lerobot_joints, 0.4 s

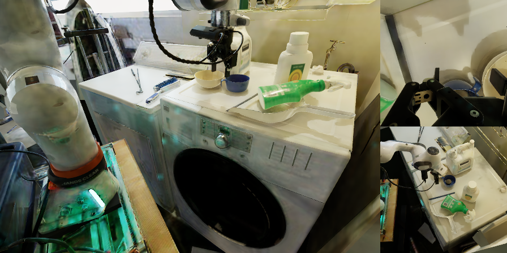R joints 7 4 3 -118 3 124 4, 555 111 188, -1 4 -100, -7 100 4, 76. Camera 100 -475 441, 37 73 -57, 87 -49 -7
{"j1.pos": 7.4, "j2.pos": 4.1, "j3.pos": 3.0, "j4.pos": -118.5, "j5.pos": 2.6, "j6.pos": 124.5, "j7.pos": 4.1, "grip.pos": 86}

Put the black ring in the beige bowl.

{"j1.pos": 8.0, "j2.pos": 17.8, "j3.pos": 1.8, "j4.pos": -99.3, "j5.pos": -0.1, "j6.pos": 118.3, "j7.pos": 21.2, "grip.pos": 76}
